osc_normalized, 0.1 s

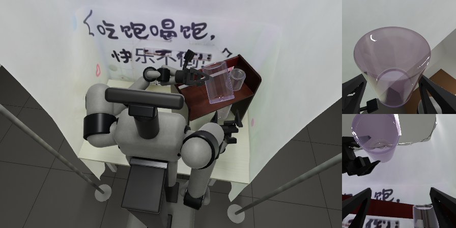R 262 -275 336, 47 13 88, 18 -98 5, 89. L 304 -169 498, -18 -95 26, -60 32 73, 80. Camera -276 -96 1112, 54 7 -84, 14 -99 0

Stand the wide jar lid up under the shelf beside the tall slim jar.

[-0.016, 0.019, 0.067, 0.008, -0.068, 0.018, -1.00, -0.016, -0.018, 0.025, -0.039, 0.100, -0.023, -0.43]
